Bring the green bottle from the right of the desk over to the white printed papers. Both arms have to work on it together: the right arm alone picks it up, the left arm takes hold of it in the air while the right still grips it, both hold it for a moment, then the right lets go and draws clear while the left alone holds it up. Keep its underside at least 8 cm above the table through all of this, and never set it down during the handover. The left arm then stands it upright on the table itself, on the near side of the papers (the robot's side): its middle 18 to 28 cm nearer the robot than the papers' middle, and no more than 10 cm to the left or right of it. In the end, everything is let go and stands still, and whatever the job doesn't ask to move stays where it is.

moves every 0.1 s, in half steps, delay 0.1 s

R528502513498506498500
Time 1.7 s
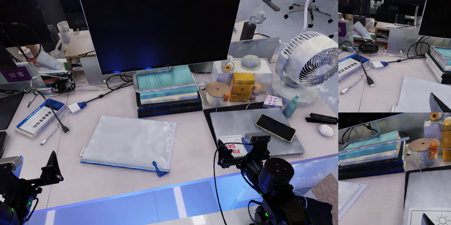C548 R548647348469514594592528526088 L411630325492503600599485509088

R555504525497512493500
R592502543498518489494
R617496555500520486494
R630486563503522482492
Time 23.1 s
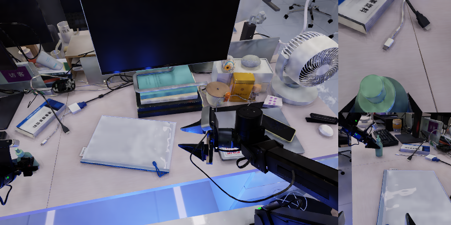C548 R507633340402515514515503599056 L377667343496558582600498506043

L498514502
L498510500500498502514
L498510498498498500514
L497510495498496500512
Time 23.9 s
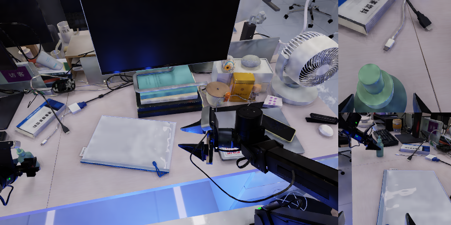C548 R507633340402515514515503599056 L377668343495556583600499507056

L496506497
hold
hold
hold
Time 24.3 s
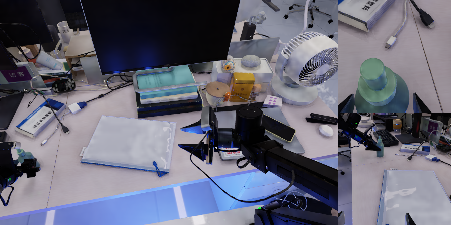C548 R507633340402515514515503599056 L376669343494557582600499508056

hold
L501488482500500500515
L503476466500500500515
L508458438498502498515
L513450421498504498508
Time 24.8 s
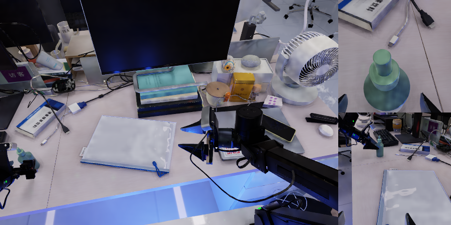C548 R507633340402515514515503599056 L376664337493556582600500509074

L517454420498506498500
L519462430497506495500
L516472450499506496500
L514478466498506498500
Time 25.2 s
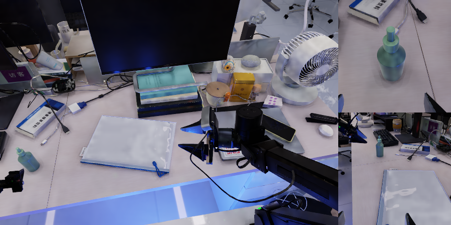C548 R507633340402515514515503599056 L377656324493557582600499509078

L511488484
L509494495
L508496501
L506496501
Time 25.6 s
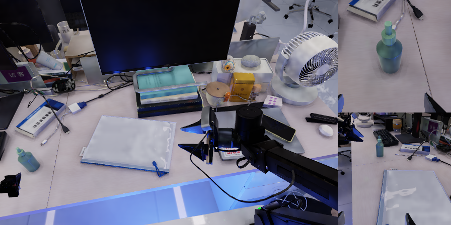C548 R507633340402515514515503599056 L377655322494558582600499508078

L506496501
L506496501
L504496503
hold
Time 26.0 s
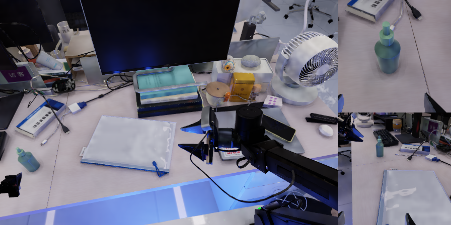C548 R507633340402515514515503599056 L378654322495557582600498507078

hold
hold
hold
hold
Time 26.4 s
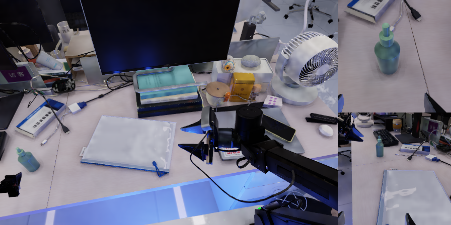C548 R507633340402515514515503599056 L378654322495557582600499507078

hold
hold
hold
hold
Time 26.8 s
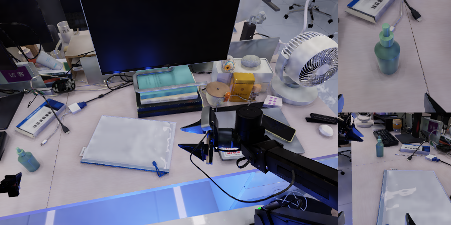C548 R507633340402515514515503599056 L378654322495557582600499507078

hold
hold
hold
hold
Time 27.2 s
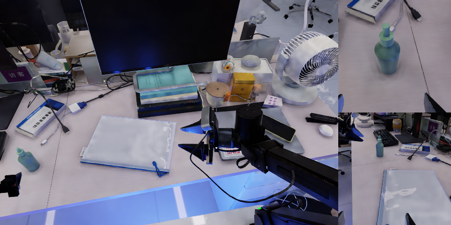C548 R507633340402515514515503599056 L378654322495557582600499507078

done
